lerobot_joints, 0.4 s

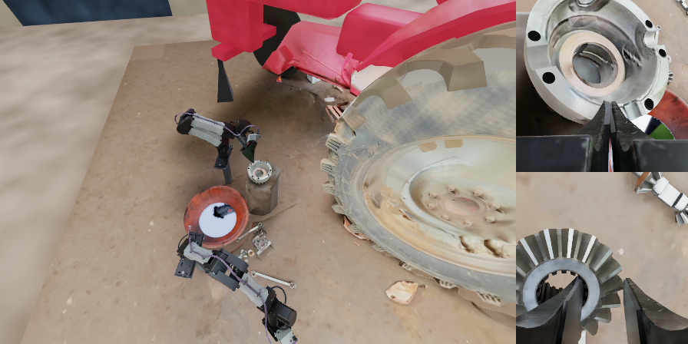R joints -20 143 85 -5 24 19, 443 -547 189, 27 -53 -81, -74 -65 18, 31. L joints 12 39 11 -1 54 -4, 218 227 416, 68 -68 -28, -54 -72 44, 0. Camera 375 -549 1354, -10 59 -80, 99 16 0
{"right_j1.pos": -20.2, "right_j2.pos": 142.6, "right_j3.pos": 85.3, "right_j4.pos": -4.5, "right_j5.pos": 23.8, "right_j6.pos": 18.9, "right_grip.pos": 36, "left_j1.pos": 12.1, "left_j2.pos": 38.7, "left_j3.pos": 11.1, "left_j4.pos": -1.0, "left_j5.pos": 53.9, "left_j6.pos": -3.7, "left_grip.pos": 0}

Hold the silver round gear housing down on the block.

{"right_j1.pos": -22.9, "right_j2.pos": 157.0, "right_j3.pos": 91.9, "right_j4.pos": -2.4, "right_j5.pos": 21.5, "right_j6.pos": 17.9, "right_grip.pos": 0, "left_j1.pos": 11.9, "left_j2.pos": 39.2, "left_j3.pos": 10.7, "left_j4.pos": -4.8, "left_j5.pos": 51.6, "left_j6.pos": -2.6, "left_grip.pos": 0}
